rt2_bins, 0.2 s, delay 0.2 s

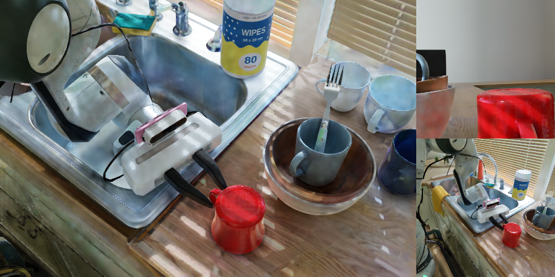R 409 -125 227, -20 -98 -4, -98 20 0, 35. Camera 62 -380 900, 51 39 -77, 61 -79 0

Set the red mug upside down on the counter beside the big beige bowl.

0 132 145 140 126 124 128 48
